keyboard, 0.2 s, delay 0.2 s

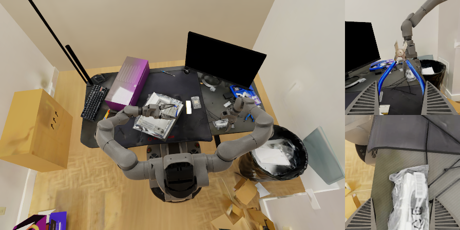R 401 1457 667, -18 98 -6, -22 2 97, 114. L -11 1263 690, 97 21 10, 8 10 -99, 94. Camera 1476, -2 89 46, 100 2 0

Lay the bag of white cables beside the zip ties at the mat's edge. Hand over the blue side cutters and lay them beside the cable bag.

R> f2 s1 L> a1 x10
